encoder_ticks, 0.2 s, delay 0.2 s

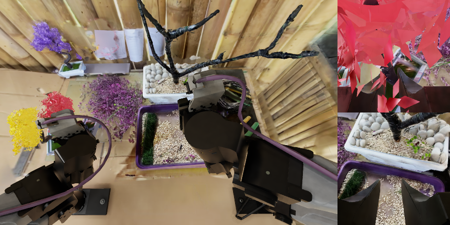R joints 65 72 46 -2 46 20, 250 -43 192, 91 25 -32, 27 -96 1, 31. L joints -41 41 9 -3 -64 -27, 227 303 86, 86 43 -26, 42 -90 -10, 15. Camera 66 6 547, 42 0 -91, -1 -100 -1
2787,2868,2577,2027,2575,2278,31,1577,2514,2145,2015,1322,1744,15

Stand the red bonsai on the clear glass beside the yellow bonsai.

2787,2868,2577,2027,2575,2278,31,1568,2476,2123,1973,1312,1725,0
